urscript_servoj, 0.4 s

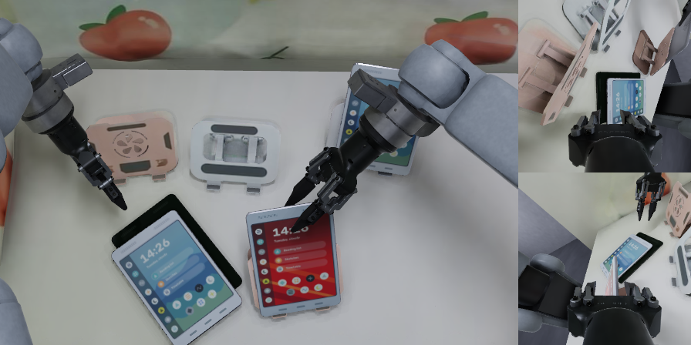R joints 6 54 -68 72 55 -26 -79, 374 -33 160, -53 66 -53, 79 14 -60, 55. L joints -25 -65 137 -49 -94 21 84, 423 247 75, -51 -44 -74, -59 -44 68, 39. Camera 94 18 1256, 30 0 -95, 0 -100 0
servoj([0.1122, 0.9440, -1.1898, 1.2647, 0.9633, -0.4582, -1.3742]) # right
rq_move(118) # right
servoj([-0.4323, -1.1408, 2.3941, -0.8526, -1.6429, 0.3685, 1.4593]) # left
rq_move(157) # left

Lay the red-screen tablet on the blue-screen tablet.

servoj([0.1560, 0.9355, -1.2775, 1.2996, 1.0343, -0.4297, -1.3263]) # right
rq_move(120) # right
rq_move(154) # left
